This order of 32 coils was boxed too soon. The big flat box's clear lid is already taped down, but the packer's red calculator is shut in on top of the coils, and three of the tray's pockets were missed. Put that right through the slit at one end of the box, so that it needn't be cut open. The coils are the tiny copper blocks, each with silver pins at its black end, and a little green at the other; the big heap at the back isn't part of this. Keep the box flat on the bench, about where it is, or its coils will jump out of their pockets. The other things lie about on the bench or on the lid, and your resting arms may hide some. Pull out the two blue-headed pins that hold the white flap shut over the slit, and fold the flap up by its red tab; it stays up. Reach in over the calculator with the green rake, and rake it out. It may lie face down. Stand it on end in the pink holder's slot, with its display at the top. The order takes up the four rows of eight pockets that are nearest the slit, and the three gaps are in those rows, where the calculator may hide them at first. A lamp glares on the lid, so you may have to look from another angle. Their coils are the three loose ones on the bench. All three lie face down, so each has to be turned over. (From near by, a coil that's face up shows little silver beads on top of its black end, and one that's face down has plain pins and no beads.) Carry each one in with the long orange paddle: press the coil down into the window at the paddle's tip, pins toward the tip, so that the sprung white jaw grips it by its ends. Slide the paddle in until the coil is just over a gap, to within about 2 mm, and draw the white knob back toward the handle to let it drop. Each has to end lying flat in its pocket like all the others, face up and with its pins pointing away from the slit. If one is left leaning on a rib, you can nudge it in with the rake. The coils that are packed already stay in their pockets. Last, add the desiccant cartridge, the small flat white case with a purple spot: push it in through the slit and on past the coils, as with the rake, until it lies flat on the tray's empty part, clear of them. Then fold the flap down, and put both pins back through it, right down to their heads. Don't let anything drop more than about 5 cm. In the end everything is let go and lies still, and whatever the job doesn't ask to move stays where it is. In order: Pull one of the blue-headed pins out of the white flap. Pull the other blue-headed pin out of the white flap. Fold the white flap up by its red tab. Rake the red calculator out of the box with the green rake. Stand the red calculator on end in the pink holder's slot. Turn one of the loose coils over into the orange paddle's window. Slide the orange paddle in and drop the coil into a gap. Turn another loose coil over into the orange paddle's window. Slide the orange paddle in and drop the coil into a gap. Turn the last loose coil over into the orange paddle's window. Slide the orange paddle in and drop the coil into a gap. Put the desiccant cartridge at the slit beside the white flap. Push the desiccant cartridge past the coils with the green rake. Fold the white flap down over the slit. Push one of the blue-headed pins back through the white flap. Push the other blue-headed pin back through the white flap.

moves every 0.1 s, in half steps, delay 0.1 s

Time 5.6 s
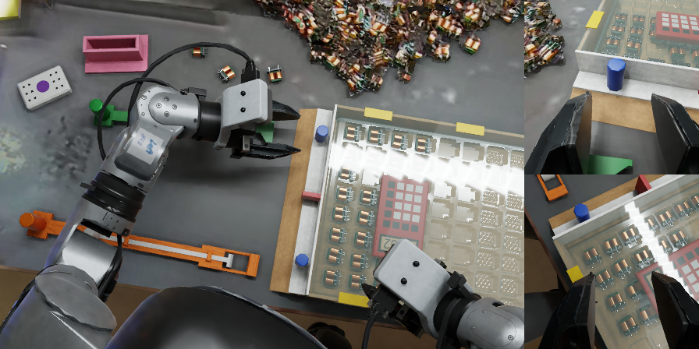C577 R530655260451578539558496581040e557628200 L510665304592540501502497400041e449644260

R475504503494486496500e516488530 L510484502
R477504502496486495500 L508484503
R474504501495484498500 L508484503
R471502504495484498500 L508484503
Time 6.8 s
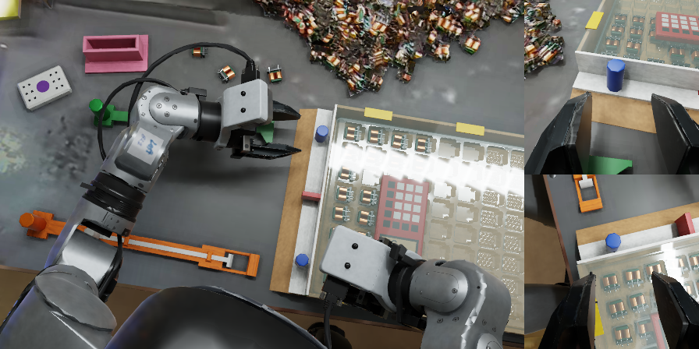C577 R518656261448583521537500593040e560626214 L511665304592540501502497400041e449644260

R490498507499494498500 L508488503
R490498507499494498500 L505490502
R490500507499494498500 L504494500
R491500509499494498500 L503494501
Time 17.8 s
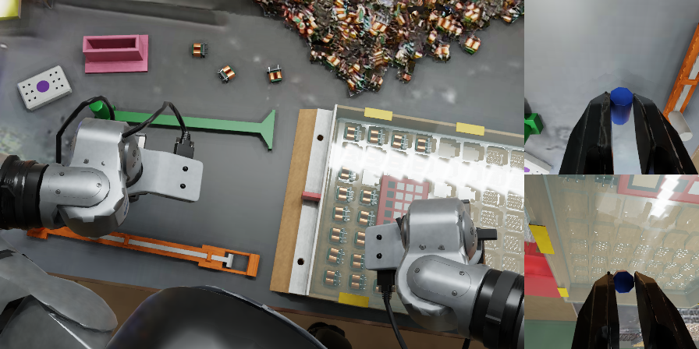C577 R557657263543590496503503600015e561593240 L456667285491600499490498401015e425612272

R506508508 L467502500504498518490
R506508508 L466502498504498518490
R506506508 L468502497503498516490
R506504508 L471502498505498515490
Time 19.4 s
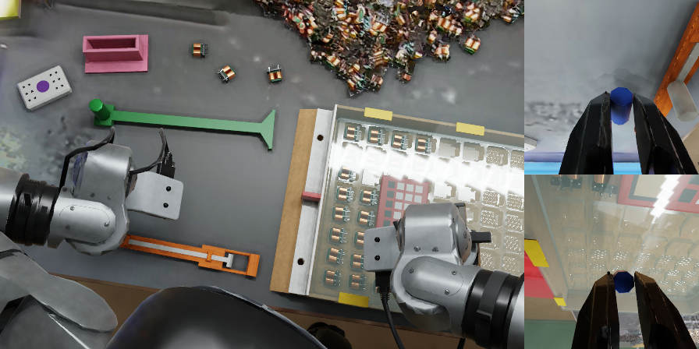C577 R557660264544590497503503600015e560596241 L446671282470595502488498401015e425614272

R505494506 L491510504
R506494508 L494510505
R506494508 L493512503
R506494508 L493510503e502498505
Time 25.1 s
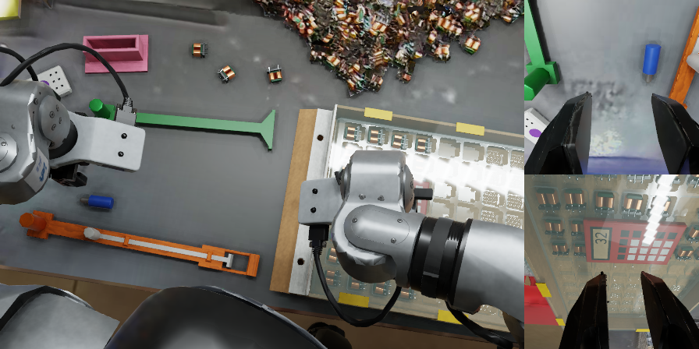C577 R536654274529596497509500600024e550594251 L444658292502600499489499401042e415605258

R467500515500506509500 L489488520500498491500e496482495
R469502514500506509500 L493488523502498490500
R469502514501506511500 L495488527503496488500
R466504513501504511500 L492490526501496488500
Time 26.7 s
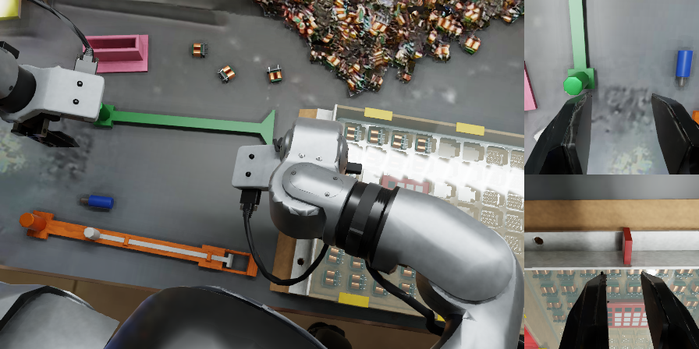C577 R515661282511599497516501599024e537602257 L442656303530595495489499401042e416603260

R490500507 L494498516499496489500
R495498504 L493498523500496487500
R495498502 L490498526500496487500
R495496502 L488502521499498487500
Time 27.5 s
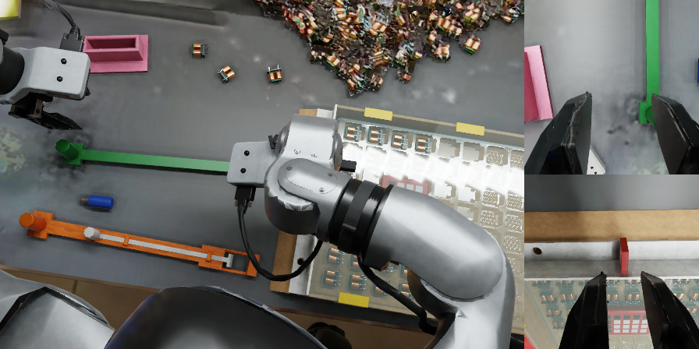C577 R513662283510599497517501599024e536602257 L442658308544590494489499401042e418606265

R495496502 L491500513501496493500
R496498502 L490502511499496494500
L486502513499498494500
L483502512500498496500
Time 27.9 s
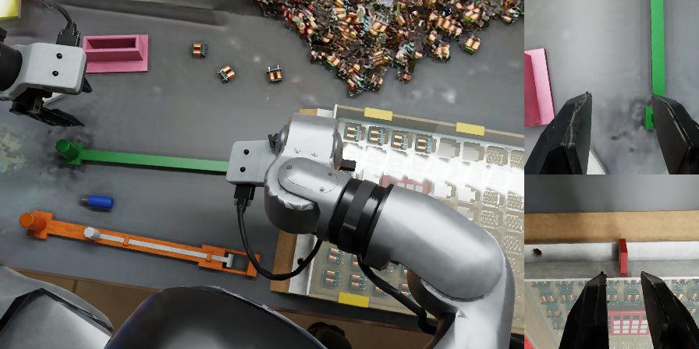C577 R513661283509600497517501599024e536602257 L443659310550587494489499401042e420608266

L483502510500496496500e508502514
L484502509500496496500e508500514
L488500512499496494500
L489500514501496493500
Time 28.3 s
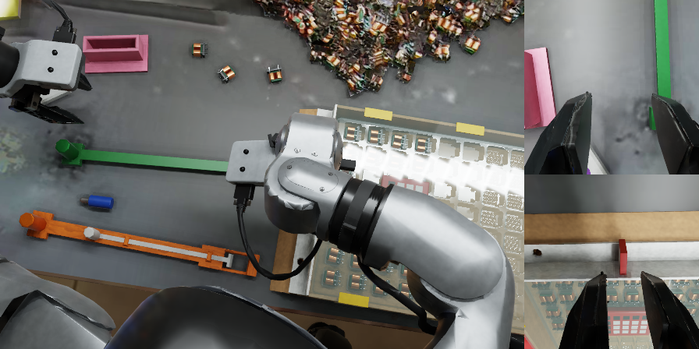C577 R513661283509600497517501599024e536602257 L442660311553585493488499401042e422610269

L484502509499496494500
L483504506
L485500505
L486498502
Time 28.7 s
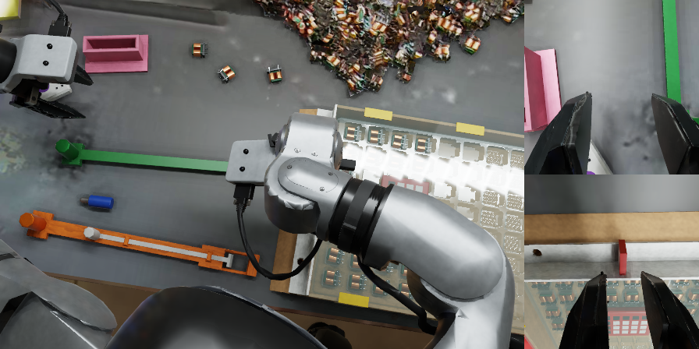C577 R513661283509600497517501599024e536602257 L442661313557582493489499401042e424613271

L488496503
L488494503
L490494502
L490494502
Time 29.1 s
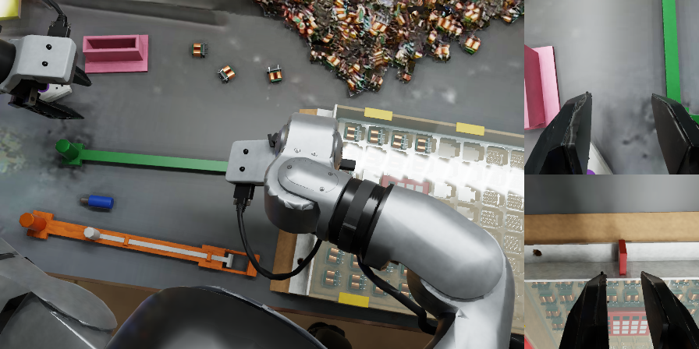C577 R513661283509600497517501599024e536602257 L441661313556582493489498401042e425613272

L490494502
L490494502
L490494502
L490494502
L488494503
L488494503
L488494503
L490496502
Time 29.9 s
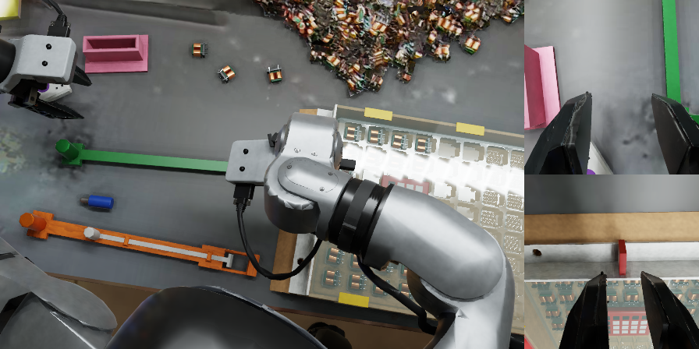C577 R513661284509600497517501599024e536602257 L441661313556582493489499401042e425613271

L490494502
R500504500500500500494 L484488494
R500510500500500500494 L478482486
R500514500 L479474483
R501518497 L483468488505496496500
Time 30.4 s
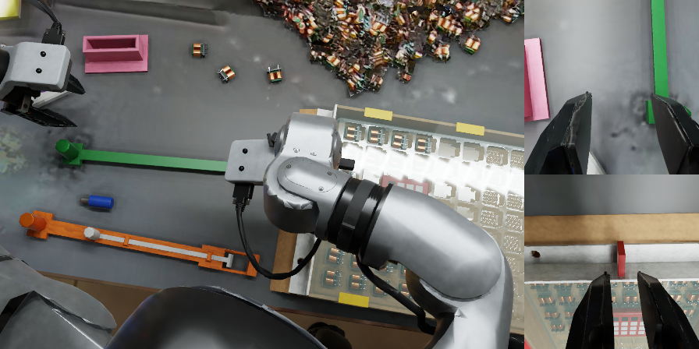C577 R513662284509600498517501599019e535603257 L439661310555583491489496401042e423612270

R504518498 L484466490505496496500
R504518498 L485466491506496495500
R504518500 L485466491507498497500
R504514500 L491472500507498497500e494464496
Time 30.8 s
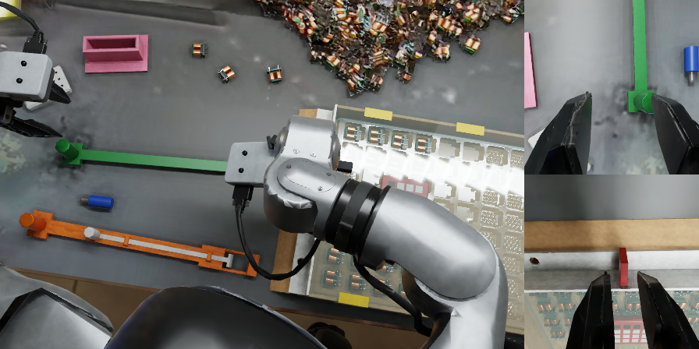C577 R512664283508600497517502599019e535604257 L436658305556583491490495401042e419608266

R506512499 L493482503507498497500e498472501
R504510500 L488496497
R504510500 L484506490
R504510500 L481504493
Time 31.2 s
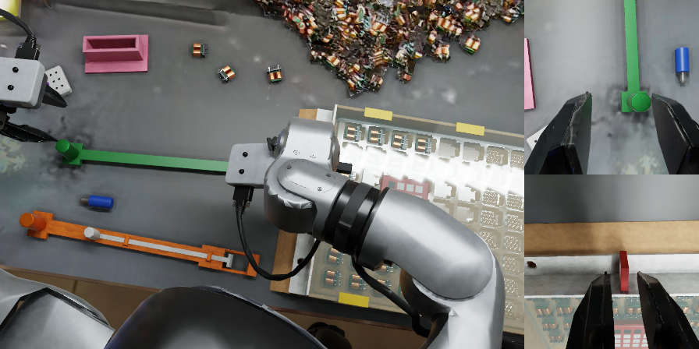C577 R512666284508600497517502599019e535605257 L435657303557582491488497401042e418604265

R506510499 L483502497503496501500
R504510498 L484500499503494501500
R504510500 L484500499503494501500
R506510499 L484500499503496501500
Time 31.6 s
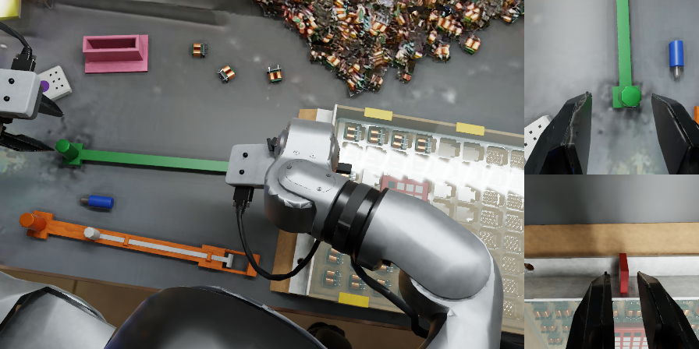C577 R512666284508600497517502599019e535606257 L434659301557582491489497401042e418605264

R506508499 L488496503504498500500
R504508498 L485498500505496502500
R504508498 L485500500503496503500
R504508498 L487498500
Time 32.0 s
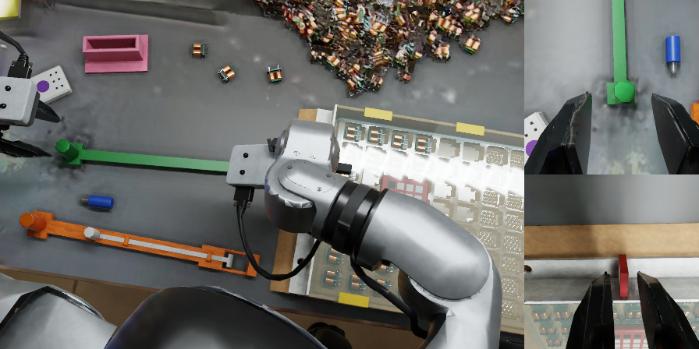C577 R512667284508600497517502599019e535606257 L433660299557581491489497401042e417605263

R504508498 L488496503e501490502
R504508500 L484500499
R504508498 L482500499
R504508498 L486498502503496503500
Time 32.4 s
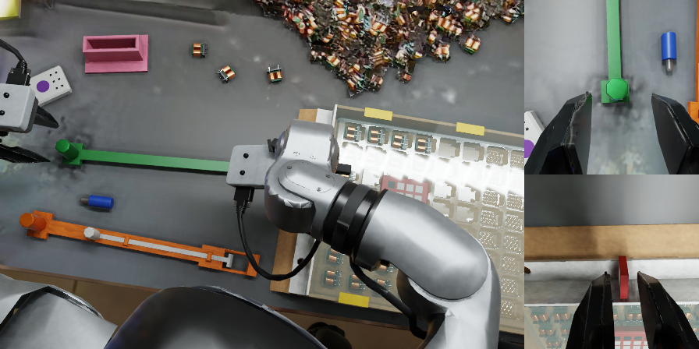C577 R512668284508600497517502599019e534607256 L432661298558581491488497401042e417605263

R505510498 L486496504503496503500
R505514498 L489494505
R506514499 L490492507
R506510499501500497481 L490494507
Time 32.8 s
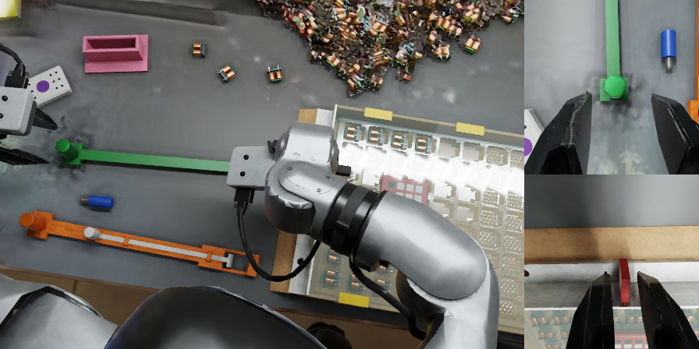C577 R513669284508600497517502599019e534607256 L432661298558581492489498401042e417605262

R504508500501500497481 L490494507
R504506498499500498494 L490494507
R503506497499500498494 L487494506
R503506497499500498494 L489494505
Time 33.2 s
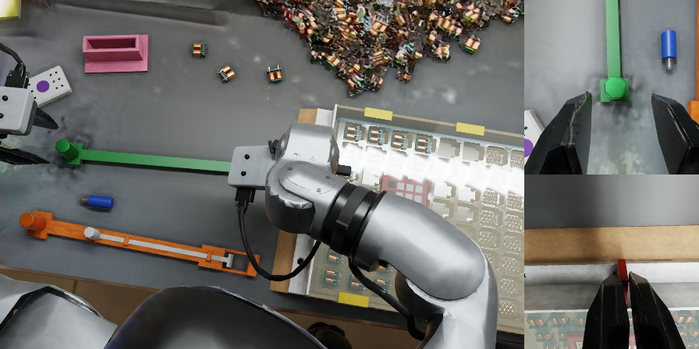C577 R513669284508600498517501599006e534608256 L432661298558581492489498401042e417605262

R503506497 L489494505
R503506497 L489494505
R503506497 L490492507
R503506497 L488492508
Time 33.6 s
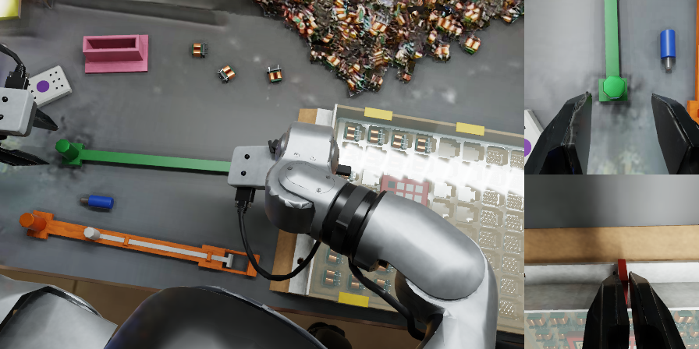C577 R513669284508600498517501599006e534608256 L432661298558581492489498401042e417605262

R503506497 L493494508
R503506497 L493494508
R503506497 L494496505
R503506497 L494496505
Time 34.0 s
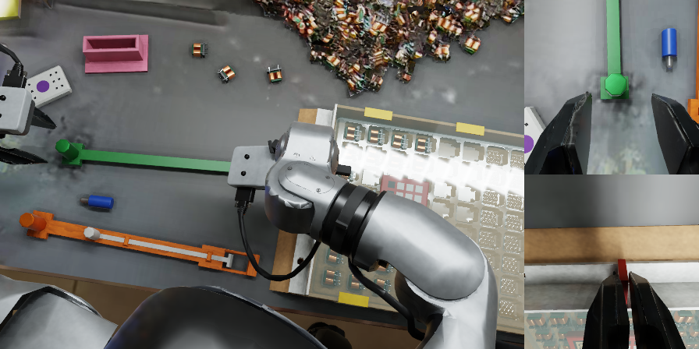C577 R513669284508600498517501599006e534608256 L431661298558581492489498401042e417604262

R503506497 L494496505
R503506497 L494496505
R503506497 L494496505
R503506497 L494496505
R503506497 L493496503
R503506497 L493496503
R503506497 L493496503
R503506497 L494494505
R503506497 L494494505
R501504497501500508494 L499506507501498502490
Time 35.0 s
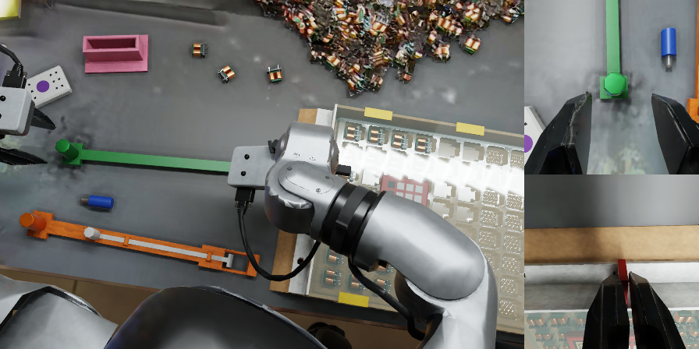C577 R513669284508600498517501599006e535608256 L431661298557581492489498401042e417605262

R499502498503500516494 L505516506501498502490
R499502498504500523494 L506526504500498504495
R499502498503500521494 L502528499
R499502498504500523494 L504526500
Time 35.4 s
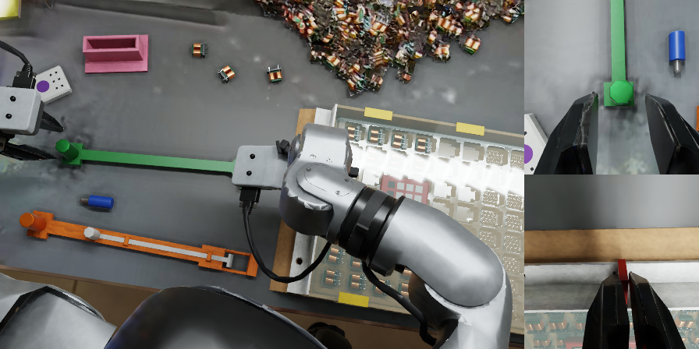C577 R512669284499600499517501599006e538609255 L434664299558581493490499401033e418606263

R499502498504502524494 L503524501
R497502497503502525494 L502522499
R498502496503502521494 L501518502
R497500499504502529494 L500514500
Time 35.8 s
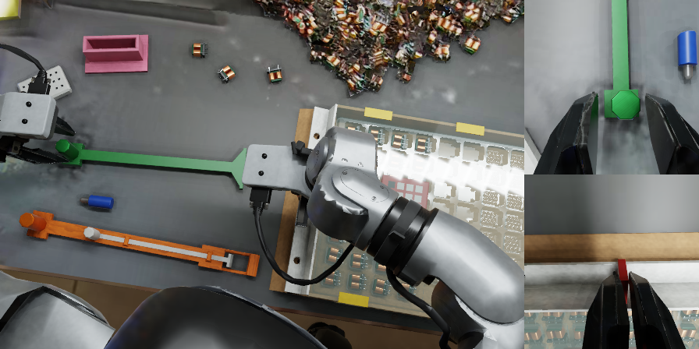C577 R512668284486599501516501599006e544610251 L436668299558581493490499401033e418609263

R497498499506502537494 L500512500
R495496498507500545494 L497508499501500502468
R495496498507502545494 L496504502501500502468
R497498497506502537494 L495496502501500502482
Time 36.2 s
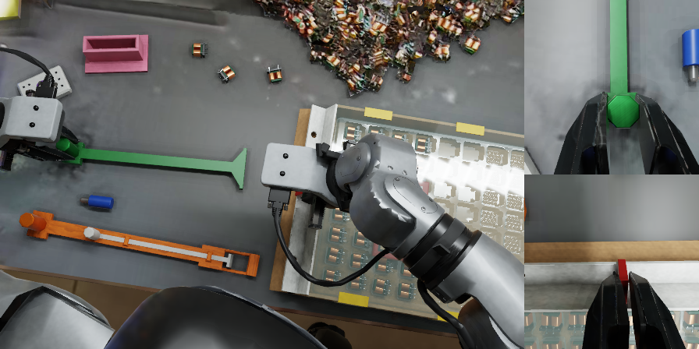C577 R511667284464593505516501599006e551613246 L437670299558581493490499401018e418610263

R497500497503502527494 L494492501499498503483
R499500498503502521494 L492488501499498503483
R499502498502502519494 L493484503
R499502498501502517494 L494484505
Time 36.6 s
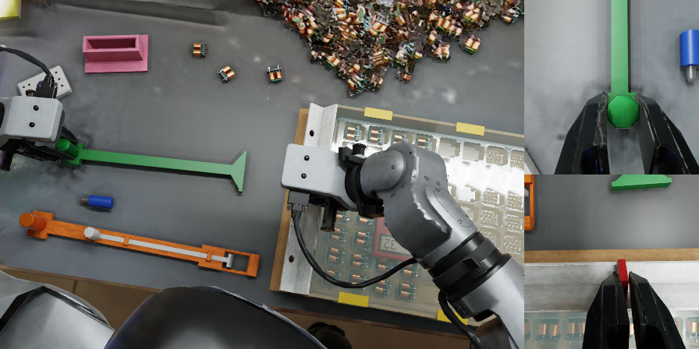C577 R511666284450586508516501599006e554616241 L436669298557582492490498401018e418609263

R499500498503502527494 L496488506
R499498498506502537494 L494492507
R497496499507502545494 L494492507
R497494499505502546494 L494492507
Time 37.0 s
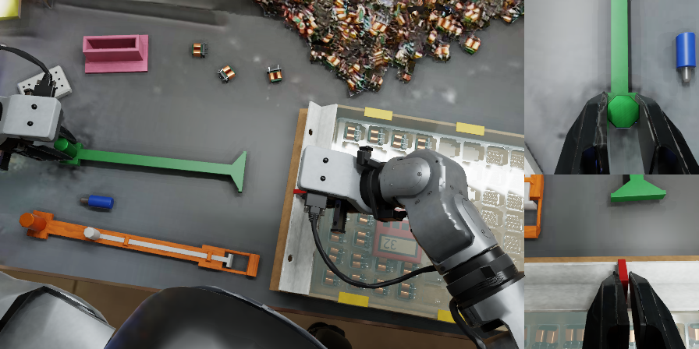C577 R511665284435576510516500599006e556619237 L436668298557582492489497401018e418608263

R499494498505502546494 L494494505
R501494497505504544494 L494494507
R501494497505504544494 L494494507
R502496499505504546494 L496494506
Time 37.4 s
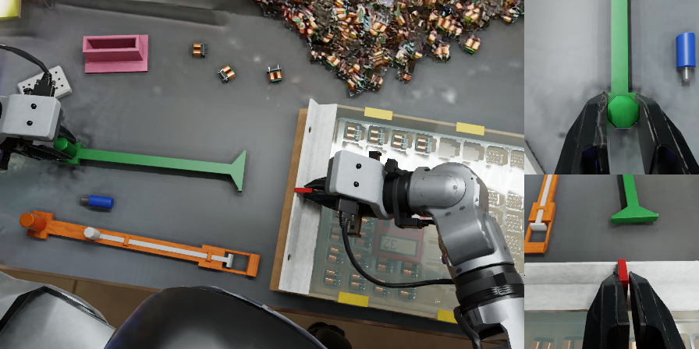C577 R511663284418555513516500599006e554623234 L436668298557582492490498401018e418608263

R504500498502504530494 L496494506
R504504498500504513494 L496494506
R500504496 L494494505
R500504496 L494494505
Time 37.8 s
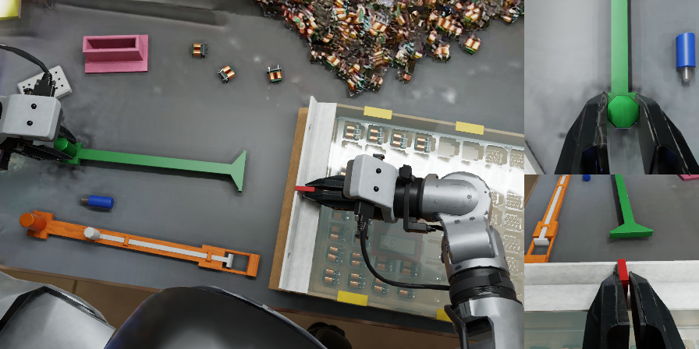C577 R511663285410541515516500599006e551627234 L436668298557582492489497401018e418608263

R500506496496502502514 L494494507
R500506496496502502507 L494494507
R500504496 L494494507
R497496497 L496494506
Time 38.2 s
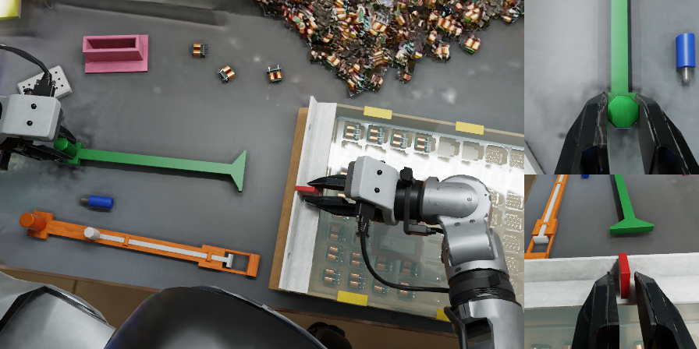C577 R511664284410542516518502598014e551627234 L436668298557582492490498401018e418608263

R497496497 L494494507
R495496498 L494494507
R497496499 L494494507
R497496499498498486500 L495496504
R497498497495498469500 L495496504
R496496495493496459500 L494496505
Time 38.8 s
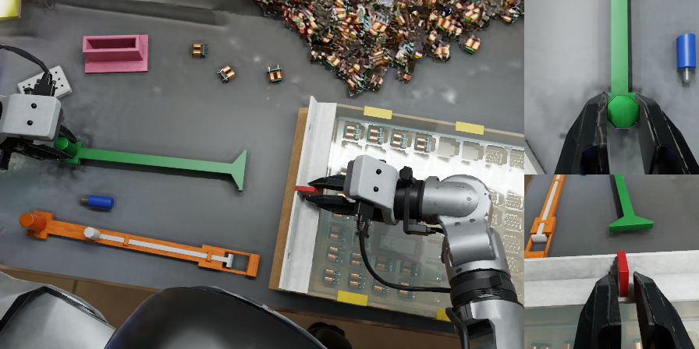C577 R512664285413546516519502598013e552626234 L436668298557582492490498401018e418608263

R493496494492496458500 L494496505
R494498496492498458500e510478508 L494496505
R498500495492498458500e504480514 L495496504
R500498500494500457500 L495496504
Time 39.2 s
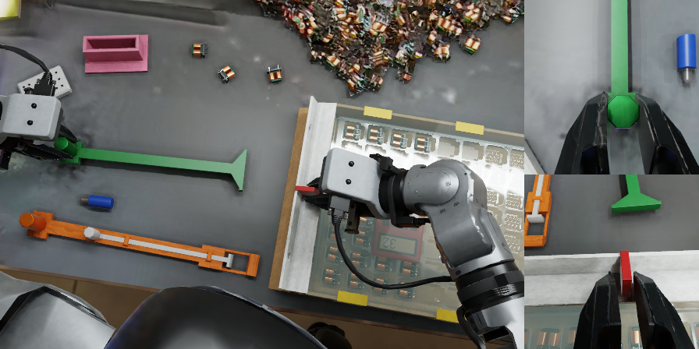C577 R512665284428568511518503598013e556621235 L436668299557582492490498401018e418608263

R501492502495500456500 L495496504
R503498497493500455500 L495496504
R499500494491498456500 L495496504
R502500495491500456500 L495496504
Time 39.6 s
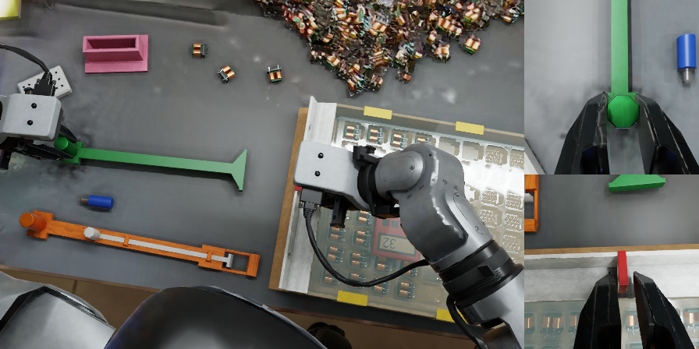C577 R512664285449585508518501598013e555616240 L436668299557582492490498401018e418608263

R504502494491500456500 L494496505
R508502494493502455500 L493496503
R509500496492502453500 L495496504
R509500496495502469500 L495496504
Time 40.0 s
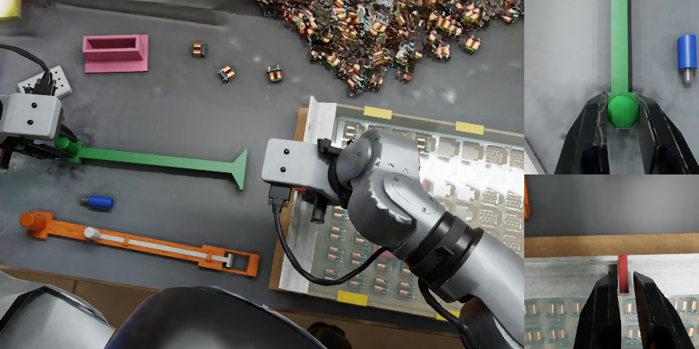C577 R512664284473596504517501599013e550611247 L436668299557582492489498401018e418608263

R510500498496502486500 L495496502
R511500499498502496487 L493496503
R505498502499500498487 L494496505
R504498498499500498494 L494494505
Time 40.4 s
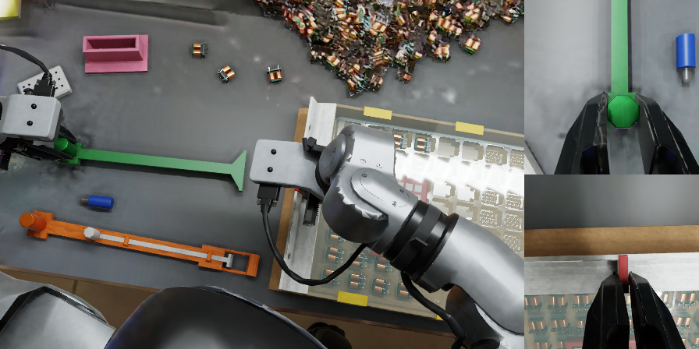C577 R513664284482598503517500598006e547609250 L436668298557582492490498401018e418608263

R504498498499502498494 L496494506
R504498498500502500494 L495496504
R504498498 L494494505
R504498498 L494494507
R504498498 L494494507
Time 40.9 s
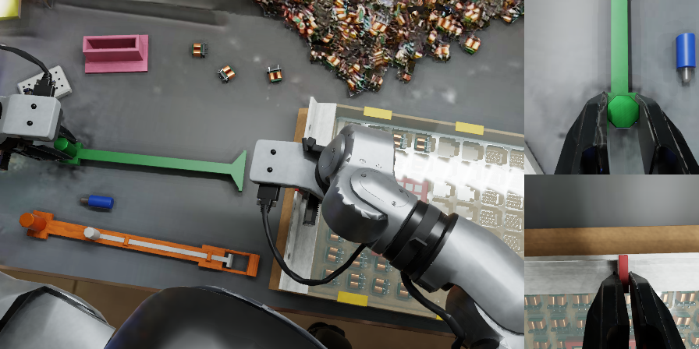C577 R513664284483598503517500599006e547609250 L436668298557582492490498401018e418608263

R504498498 L494494507
R504498498 L494494507
L494494507
L496496506
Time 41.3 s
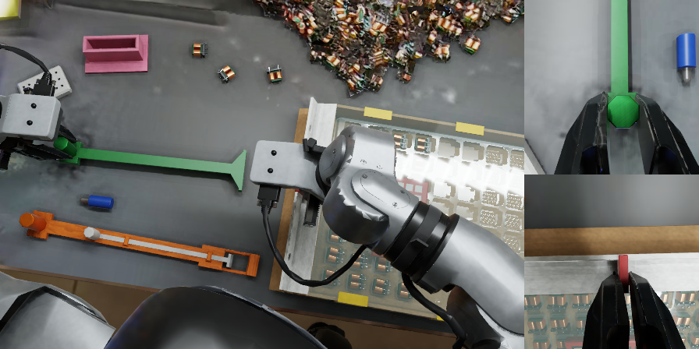C577 R513664284483598503517500599006e547609250 L436668299557582492490498401018e418608263

L498496505
L495496504
L497496503
L497496503
L496496502
L495496504
L495496504
L495496504
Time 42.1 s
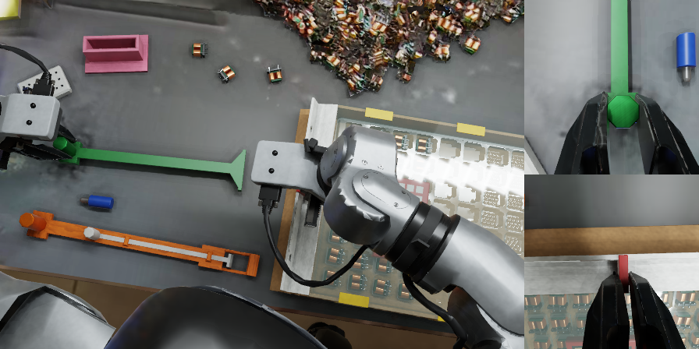C577 R513664284483598503518500598006e547609250 L436668299557582492490498401018e418608263

L497498503
L497498503
R500496500502498514494 L497496503
R501494502505500531494 L497498503
R498494501508498542494 L497498503
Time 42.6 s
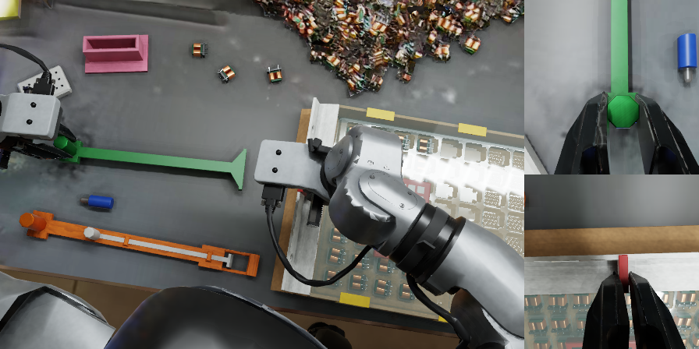C577 R514664284478598503518501598006e549610248 L436668299557582493490498401018e418608263

R494492501510498546494 L496498502
R494492501510496546494 L496498502
R493492499508496547494 L496498502
R496492500509498549494 L496498502
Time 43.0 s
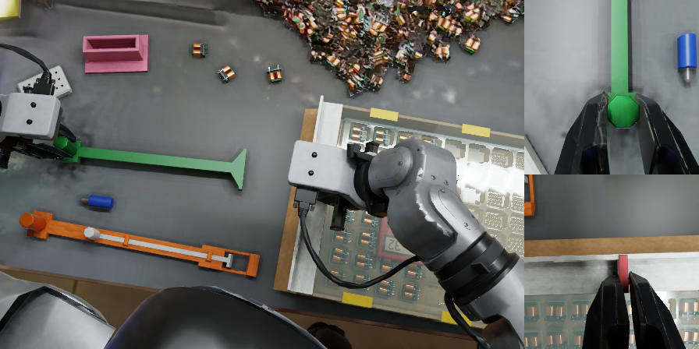C577 R515663284454589508518501598006e555615240 L436668299557582493490498401018e418608263

R496494500509498549494 L496498502
R496494500509498549494 L496498502
R497494499509500549494 L496498502
R498496501509500549494 L496498502
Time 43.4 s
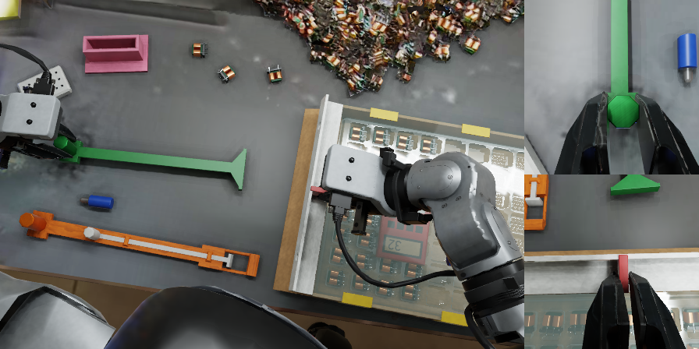C577 R516662284432572511518501598006e557619234 L436668299557582493490498401018e418608263

R498496501509500549494 L496498502
R499498498509500549494 L496498502
R499498498509502549494 L496498502
R497500499506502532494 L496498502
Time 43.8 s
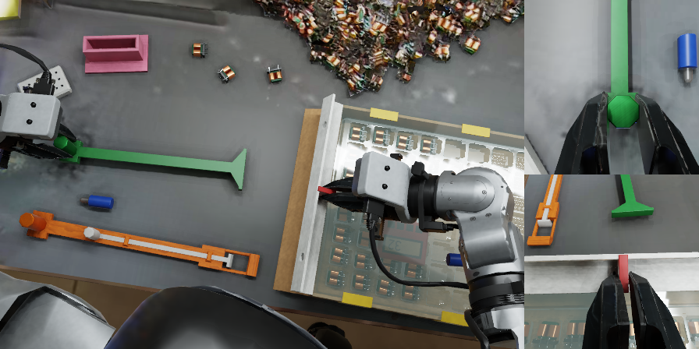C577 R516661284415551514517502599006e555624232 L436668299557582493490498401018e418608263

R496500500503502516494 L496498502
R493500499501502506494 L496498502
R493502499 L496498502
R491500500 L496498502
